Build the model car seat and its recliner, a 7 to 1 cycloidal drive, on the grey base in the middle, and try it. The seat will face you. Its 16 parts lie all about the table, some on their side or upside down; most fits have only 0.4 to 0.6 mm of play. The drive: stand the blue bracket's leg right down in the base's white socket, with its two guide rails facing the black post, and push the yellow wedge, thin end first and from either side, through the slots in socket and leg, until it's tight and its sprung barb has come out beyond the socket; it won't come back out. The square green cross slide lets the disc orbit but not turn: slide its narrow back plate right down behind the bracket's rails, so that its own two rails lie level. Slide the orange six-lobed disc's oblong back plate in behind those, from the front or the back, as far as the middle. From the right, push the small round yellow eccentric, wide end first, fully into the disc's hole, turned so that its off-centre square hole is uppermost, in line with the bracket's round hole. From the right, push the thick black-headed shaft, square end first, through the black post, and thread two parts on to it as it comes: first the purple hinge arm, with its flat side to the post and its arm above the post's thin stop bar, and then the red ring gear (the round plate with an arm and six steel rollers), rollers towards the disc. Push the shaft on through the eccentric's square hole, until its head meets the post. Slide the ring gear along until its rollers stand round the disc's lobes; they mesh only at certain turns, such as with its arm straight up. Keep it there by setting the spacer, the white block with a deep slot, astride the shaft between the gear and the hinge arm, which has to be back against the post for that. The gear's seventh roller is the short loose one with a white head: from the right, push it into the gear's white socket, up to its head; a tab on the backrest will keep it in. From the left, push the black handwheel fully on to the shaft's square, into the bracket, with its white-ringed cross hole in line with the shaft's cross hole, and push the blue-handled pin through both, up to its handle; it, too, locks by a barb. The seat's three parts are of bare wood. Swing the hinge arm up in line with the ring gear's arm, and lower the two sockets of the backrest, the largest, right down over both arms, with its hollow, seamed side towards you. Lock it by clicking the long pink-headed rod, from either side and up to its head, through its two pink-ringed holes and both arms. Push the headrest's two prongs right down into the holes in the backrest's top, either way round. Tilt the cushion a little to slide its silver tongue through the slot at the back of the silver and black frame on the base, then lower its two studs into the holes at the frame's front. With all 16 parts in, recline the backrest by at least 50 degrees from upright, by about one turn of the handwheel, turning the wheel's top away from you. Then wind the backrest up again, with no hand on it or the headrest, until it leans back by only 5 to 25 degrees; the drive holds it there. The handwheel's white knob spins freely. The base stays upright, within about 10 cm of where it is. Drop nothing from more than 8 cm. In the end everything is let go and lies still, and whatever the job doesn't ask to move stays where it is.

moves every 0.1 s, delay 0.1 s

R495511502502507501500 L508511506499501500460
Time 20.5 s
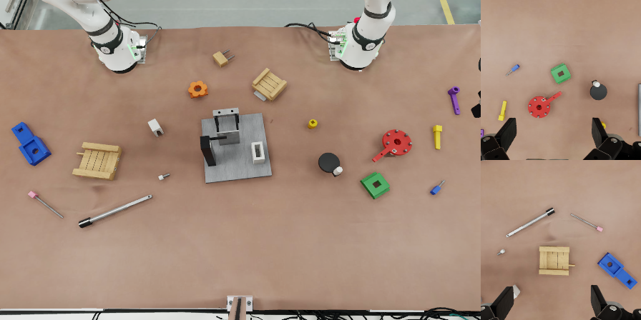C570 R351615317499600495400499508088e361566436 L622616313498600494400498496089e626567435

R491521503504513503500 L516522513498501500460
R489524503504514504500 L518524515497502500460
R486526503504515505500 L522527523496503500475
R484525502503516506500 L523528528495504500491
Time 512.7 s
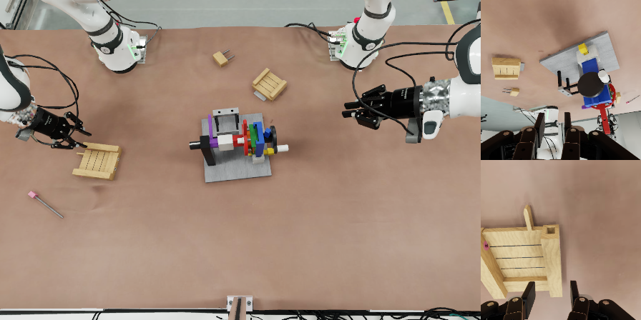C570 R356716349547588495514498599044e358570426 L572662345427563526461493408027e626567436

R502509499
R501507499
R501505498
R501505498498498501500
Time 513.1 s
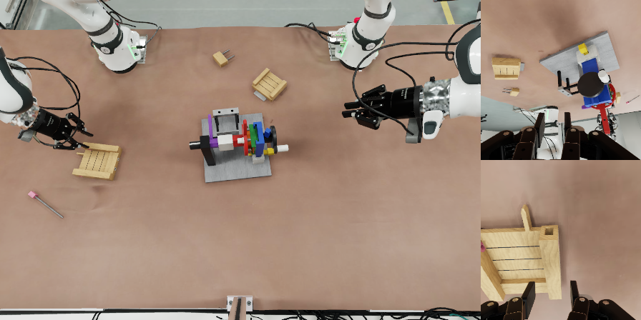C570 R357717349547588496513497599044e358570425 L572662345427563526461493408027e626567436

R501505498
R500505499
R499504500
R499503500
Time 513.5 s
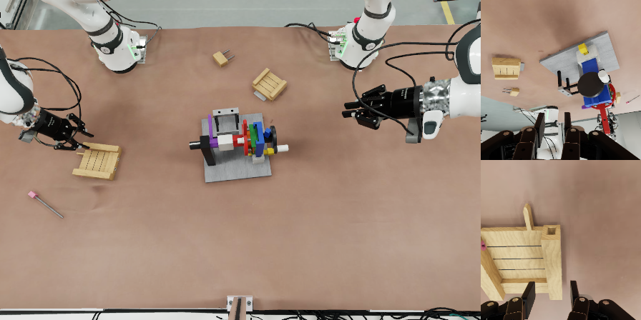C570 R357718349547588495512499599044e358570424 L572662345427563526461493408027e626567436

hold
hold
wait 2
R504505499
R508512498
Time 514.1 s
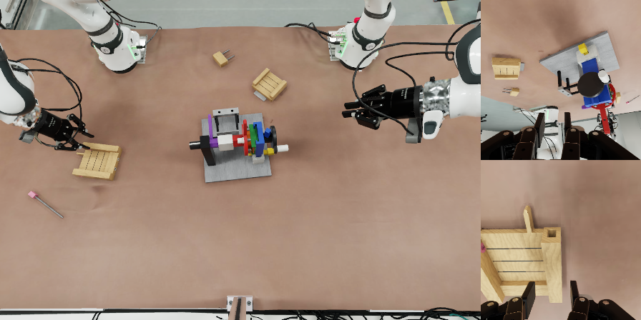C570 R357719349546589495512499599044e358571423 L572662345427563526461493408027e626567436

R510518498
R510522499
R507518500
R505515499
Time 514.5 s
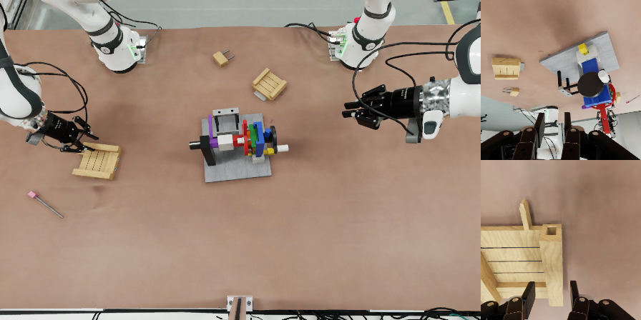C570 R360723348546588495512500599044e359572421 L572662345427563526461493408027e626567436

R503512498
R503509498
R503508499
R503508499
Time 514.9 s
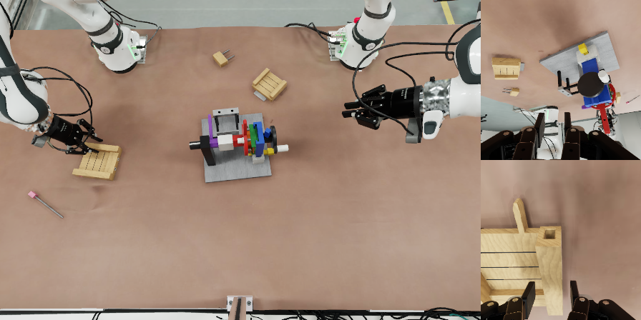C570 R361726348546589495512499599044e360574417 L572662345427563526461493408027e626567436

R504508499
R503507499
R502506499
R501504499
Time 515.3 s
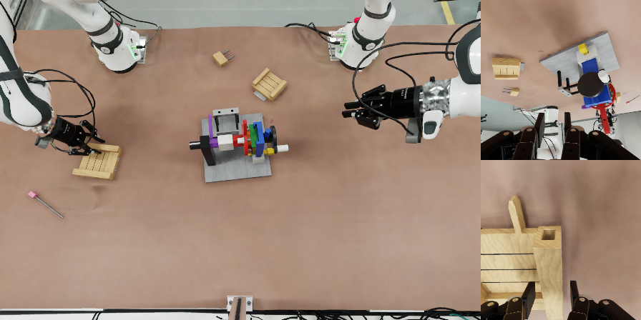C570 R363728348546589495512499599044e360575416 L572662345427563526461493408027e626567436

R500502500
hold
hold
hold
R500500500500499501460
